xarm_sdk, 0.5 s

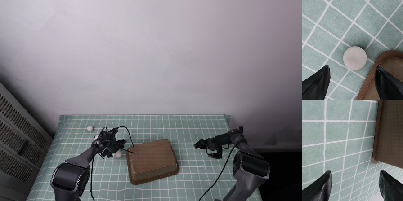R 331 -290 99, 15 62 -77, -16 79 60, 56. L 315 213 78, 13 -4 -99, 57 -81 11, 56. Camera -79 31 950, 68 -3 -73, -2 -100 2
right.set_servo_cartesian([330.7, -290.3, 99.4, 142.3, 12.3, -178.1])
right.set_gripper_position(470)
left.set_servo_cartesian([315.5, 213.2, 78.3, 173.9, -5.0, 35.6])
left.set_gripper_position(470)

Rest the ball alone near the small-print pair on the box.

right.set_servo_cartesian([330.7, -290.4, 99.4, 142.4, 12.2, -178.0])
right.set_gripper_position(476)
left.set_servo_cartesian([321.9, 205.4, 26.0, 173.7, -5.1, 35.6])
left.set_gripper_position(476)
